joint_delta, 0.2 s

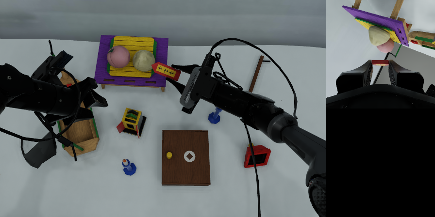R joints 15 131 -80 -60 -45 12, 493 8 170, 49 82 -29, -84 35 -41, 27. L joints -2 106 -71 -38 54 -9, 384 183 198, 19 -51 -84, -43 72 -54, 41. Camera 163 18 791, 36 2 -93, 6 -100 0

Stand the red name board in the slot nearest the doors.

R536468552561463388473 L520494515432519491501
